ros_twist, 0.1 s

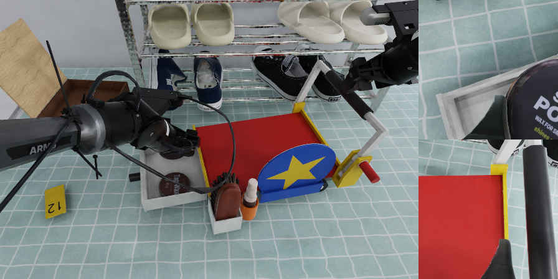R 420 -244 250, 55 10 -83, 19 -98 1, 62. L 413 128 101, 55 -11 -83, -20 -98 -1, 74. Camera 6 48 538, 69 0 -72, -1 -100 -1

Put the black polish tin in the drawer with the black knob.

right_twist: {linear: {x: 0.000, y: 0.000, z: 0.000}, angular: {x: 0.00, y: 0.00, z: 0.00}}
right_gripper: {position: 0.061}
left_twist: {linear: {x: 0.005, y: 0.000, z: -0.064}, angular: {x: 0.00, y: 0.00, z: 0.00}}
left_gripper: {position: 0.032}
